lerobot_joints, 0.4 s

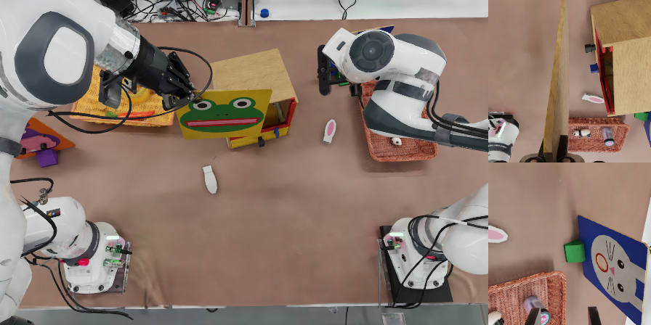R joints 43 -21 -2 -139 -42 125 -25, 435 -288 348, 52 -26 -82, 85 9 51, 39. L joints 15 -54 -40 -129 -61 96 -107, 263 128 498, 5 -52 -85, 100 7 2, 5. Camera -98 23 1034, 35 0 -94, -1 -100 -1
{"right_j1.pos": 43.0, "right_j2.pos": -21.1, "right_j3.pos": -1.8, "right_j4.pos": -139.2, "right_j5.pos": -42.0, "right_j6.pos": 124.6, "right_j7.pos": -25.0, "right_grip.pos": 47, "left_j1.pos": 15.3, "left_j2.pos": -54.2, "left_j3.pos": -40.1, "left_j4.pos": -129.4, "left_j5.pos": -61.3, "left_j6.pos": 96.2, "left_j7.pos": -107.2, "left_grip.pos": 6}

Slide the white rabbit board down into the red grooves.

{"right_j1.pos": 41.5, "right_j2.pos": -11.1, "right_j3.pos": -8.6, "right_j4.pos": -123.9, "right_j5.pos": -30.8, "right_j6.pos": 118.9, "right_j7.pos": -42.1, "right_grip.pos": 47, "left_j1.pos": 11.2, "left_j2.pos": -58.1, "left_j3.pos": -38.1, "left_j4.pos": -134.2, "left_j5.pos": -61.5, "left_j6.pos": 93.8, "left_j7.pos": -105.7, "left_grip.pos": 0}
